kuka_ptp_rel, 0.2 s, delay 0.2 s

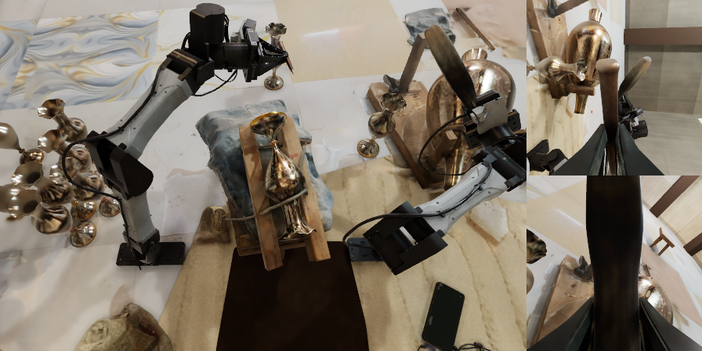R joints -60 55 55 -18 -59 -56, 259 -505 359, 99 2 -16, 12 -76 63, 34. L joints -34 109 118 -24 43 -79, 370 -44 421, 19 -96 -19, 2 -19 98, 10. Camera -197 7 886, 47 0 -88, -2 -100 -1

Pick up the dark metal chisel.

R: PTP_REL {A1 -9.14, A2 -1.31, A3 -4.54, A4 0.05, A5 0.62, A6 3.26}
R: GRIP(0.0)
L: PTP_REL {A1 0.06, A2 0.19, A3 0.19, A4 -0.13, A5 0.00, A6 0.01}
L: GRIP(0.0)
